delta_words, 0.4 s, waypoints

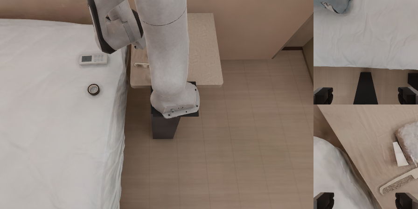R -132 814 633, 5 99 10, 84 1 -54, 74. L -268 574 -297, 2 100 0, -4 0 100, 78. Camera 936, 0 93 36, 100 0 0

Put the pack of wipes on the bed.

R right 48 down 8 near 10 tipaway 2 cw 27 tipright 13 close 1
